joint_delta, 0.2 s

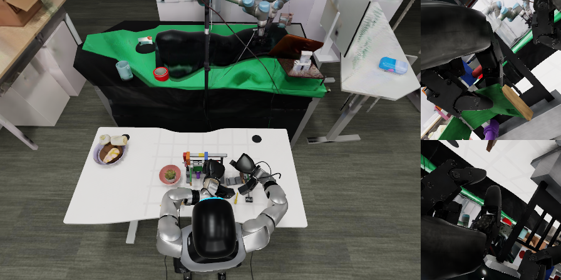R joints -47 -51 66 41 -49 -20 -47, 391 -163 115, 53 7 -85, 37 88 30, 16, tips -8 76 126, 1 101 124, -44 50 62. L joints -64 10 -94 11 58 67 -27, 351 -18 142, 39 35 -85, -73 68 -6, 5, tips -13 -82 122, -11 -95 122, -52 -47 58. Camera -146 11 1138, 57 -3 -82, -7 -100 -1

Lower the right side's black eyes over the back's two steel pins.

R500500500500500500500507t500501500i500500500 L496509500486497494487495t500500500i500500500
